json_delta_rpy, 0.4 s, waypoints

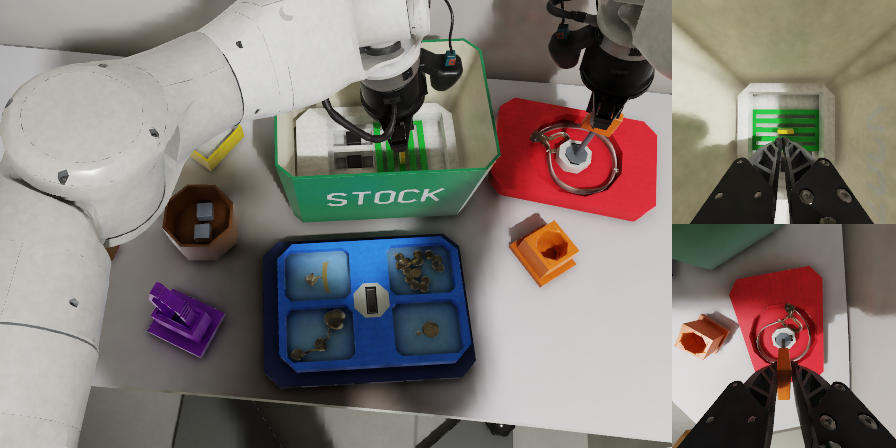R 555 -296 117, -5 -15 -99, 96 -30 0, 13. L 533 -32 89, 4 -20 -98, -99 -15 -1, 0. Camera 88 12 787, 39 4 -92, 9 -100 0

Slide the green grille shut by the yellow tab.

{"right": {"position": {"x": -0.2, "y": -0.2, "z": 0.1}, "rotation": {"roll": 0.0, "pitch": 0.1, "yaw": 0.1}, "grip": 0.00}, "left": {"position": {"x": -1.4, "y": -2.7, "z": -0.3}, "rotation": {"roll": -0.3, "pitch": 0.1, "yaw": -0.1}}}
